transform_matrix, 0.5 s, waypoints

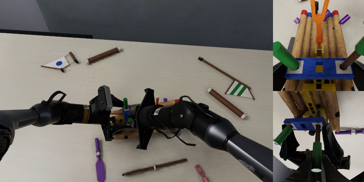R 264 9 162, 23 57 -79, -97 6 -24, 12. L 309 42 94, 26 -83 -50, -95 -31 1, 83. Camera -8 -31 734, 55 6 -83, 10 -99 0
right matrix: 0.091 -0.970 0.227 0.264 -0.817 0.058 0.574 0.009 -0.569 -0.238 -0.787 0.162; gripper: 0.012
left matrix: 0.156 -0.952 0.264 0.309 -0.470 -0.307 -0.828 0.042 0.869 0.005 -0.495 0.094; gripper: 0.083

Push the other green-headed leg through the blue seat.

right matrix: 0.089 -0.970 0.227 0.267 -0.818 0.059 0.572 0.010 -0.568 -0.237 -0.788 0.148; gripper: 0.000
left matrix: 0.157 -0.951 0.265 0.308 -0.470 -0.308 -0.827 0.042 0.868 0.005 -0.496 0.093; gripper: 0.043
